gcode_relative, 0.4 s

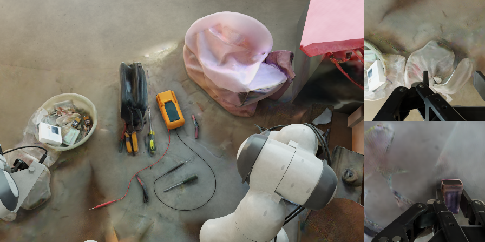R 286 -562 16, 3 -12 -99, 98 22 0, 26. L 284 382 342, 6 8 -99, -81 59 0, 63. Camera -10 -74 1315, 39 -8 -92, -20 -98 0

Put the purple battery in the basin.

T1 G91 G1 X-0.4 Y3.3 Z14.1 A0.1 B0.0 C-0.2 S12.1
T2 G91 G1 X0.0 Y0.0 Z0.0 A0.0 B0.0 C0.0 S62.1
